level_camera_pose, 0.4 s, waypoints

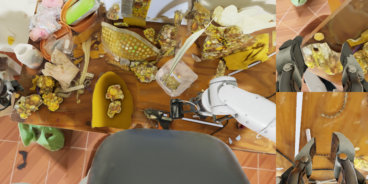R 221 911 126, -10 99 -1, -5 0 100, 24. L -474 908 181, -3 100 4, 76 -1 65, 56. Camera 944, 0 98 20, 100 0 0
R555728282490599499495500600024 L382727295497600504576499565056

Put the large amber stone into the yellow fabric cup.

R555728282490600499495500600024 L381729295497600505576499565026
